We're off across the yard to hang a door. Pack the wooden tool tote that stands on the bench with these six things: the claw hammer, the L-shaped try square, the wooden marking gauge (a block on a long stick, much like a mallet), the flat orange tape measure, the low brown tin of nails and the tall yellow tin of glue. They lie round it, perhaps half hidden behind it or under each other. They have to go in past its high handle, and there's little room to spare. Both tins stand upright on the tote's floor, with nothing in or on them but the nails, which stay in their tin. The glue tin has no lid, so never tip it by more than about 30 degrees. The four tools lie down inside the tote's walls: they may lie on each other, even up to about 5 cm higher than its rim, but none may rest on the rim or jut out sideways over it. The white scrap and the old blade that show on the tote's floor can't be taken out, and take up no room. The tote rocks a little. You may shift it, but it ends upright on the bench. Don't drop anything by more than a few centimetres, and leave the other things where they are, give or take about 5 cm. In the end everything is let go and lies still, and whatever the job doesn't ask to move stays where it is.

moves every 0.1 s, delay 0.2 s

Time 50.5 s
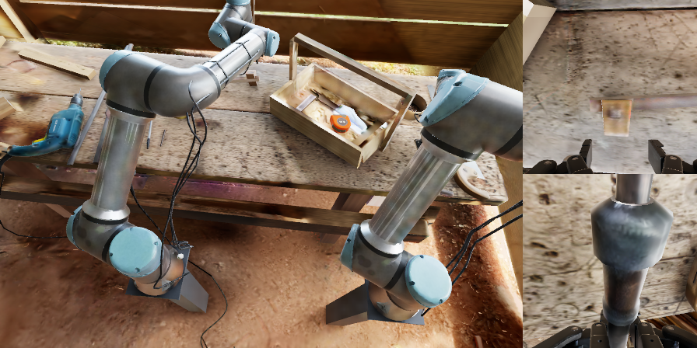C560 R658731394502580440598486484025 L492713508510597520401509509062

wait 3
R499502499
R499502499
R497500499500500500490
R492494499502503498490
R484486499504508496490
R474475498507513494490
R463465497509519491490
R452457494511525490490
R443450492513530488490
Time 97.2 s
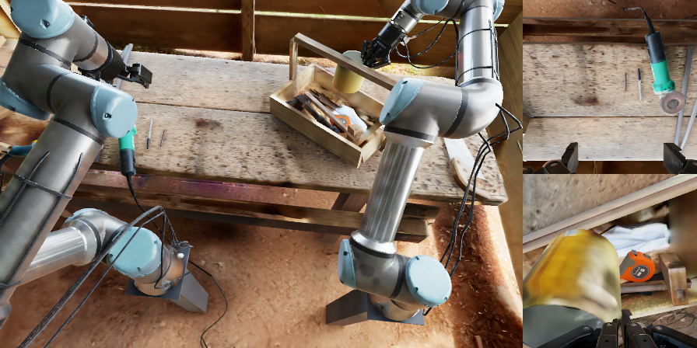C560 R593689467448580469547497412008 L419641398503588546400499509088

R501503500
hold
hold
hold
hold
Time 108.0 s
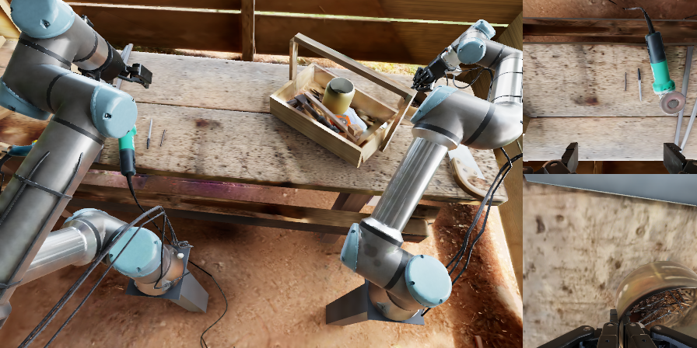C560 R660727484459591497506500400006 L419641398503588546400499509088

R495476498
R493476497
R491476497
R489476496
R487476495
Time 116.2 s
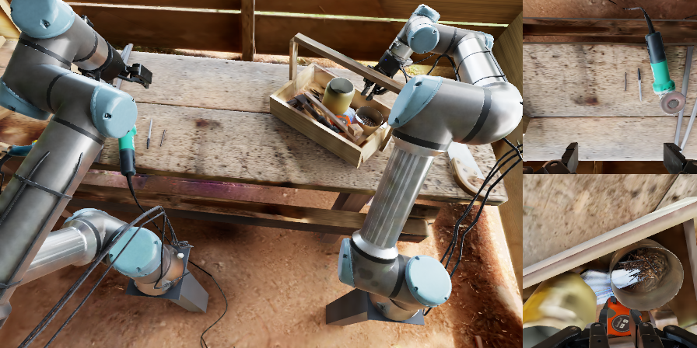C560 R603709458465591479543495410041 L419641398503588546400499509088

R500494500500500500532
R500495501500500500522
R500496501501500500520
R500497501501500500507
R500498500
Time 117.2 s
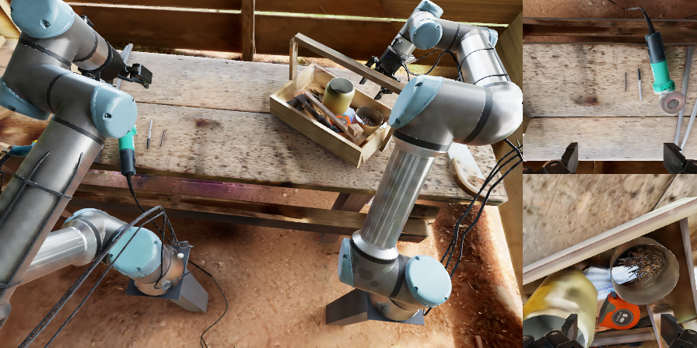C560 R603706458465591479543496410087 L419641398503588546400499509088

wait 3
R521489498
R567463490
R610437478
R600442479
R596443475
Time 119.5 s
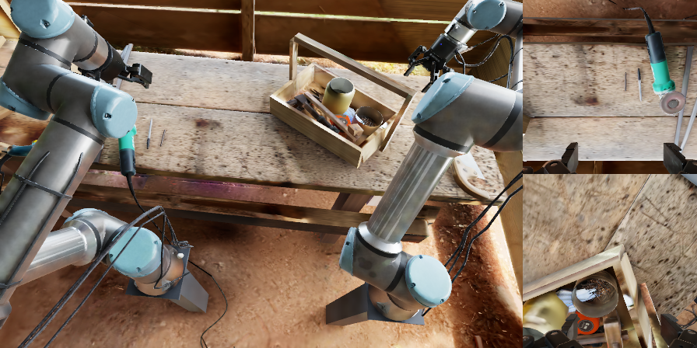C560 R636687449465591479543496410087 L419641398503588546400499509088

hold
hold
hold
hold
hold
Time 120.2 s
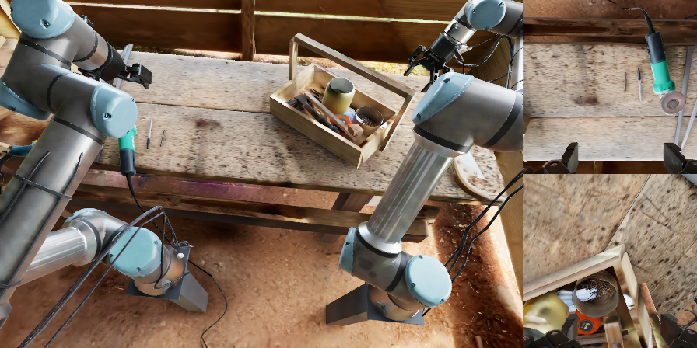C560 R636687449465591479543496410087 L419641398503588546400499509088

done
